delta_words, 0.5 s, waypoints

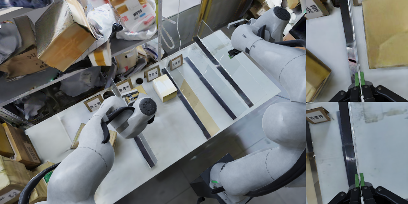R 413 836 644, -14 97 20, 87 3 49, 4. L -107 981 353, -26 94 21, 86 13 49, 4. Camera 1106, 0 91 41, 100 0 0

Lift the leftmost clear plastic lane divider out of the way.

R right 51 down 86 away 37 tipaway 0 close 4 L left 6 up 106 near 6 tipaway 0 close 4
